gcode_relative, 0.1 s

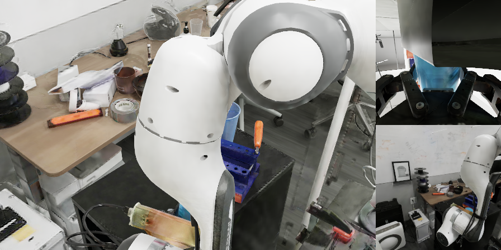R 423 91 36, 34 -92 -21, 94 34 3, 70. Camera 46 548 739, 52 -60 -61, -76 -65 0

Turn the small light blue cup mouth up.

G91 G1 X0.1 Y1.6 Z14.4 A0.1 B-1.0 C-0.6 S39.9
